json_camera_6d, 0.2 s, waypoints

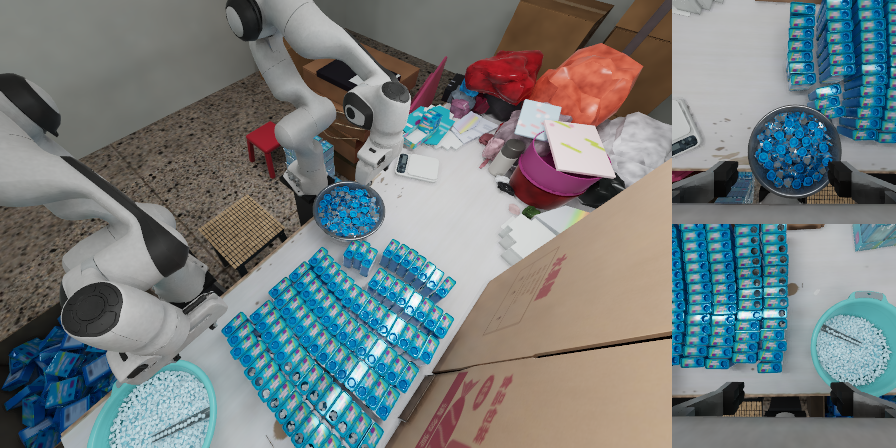R -317 260 581, 0 53 85, -69 61 -38, 78. L 134 -160 849, -2 54 84, -66 63 -42, 78. Camera 957, 0 -53 -85
{"right": {"position": [-0.317, 0.260, 0.581], "rotation": [0.722, 0.586, -0.368, -0.692, 0.615, -0.378], "gripper": 0.078}, "left": {"position": [0.134, -0.160, 0.849], "rotation": [0.752, 0.564, -0.341, -0.659, 0.626, -0.417], "gripper": 0.078}}

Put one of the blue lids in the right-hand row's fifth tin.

{"right": {"position": [-0.313, 0.256, 0.586], "rotation": [0.722, 0.586, -0.368, -0.692, 0.615, -0.378], "gripper": 0.039}, "left": {"position": [0.140, -0.163, 0.851], "rotation": [0.752, 0.564, -0.341, -0.659, 0.626, -0.417], "gripper": 0.078}}
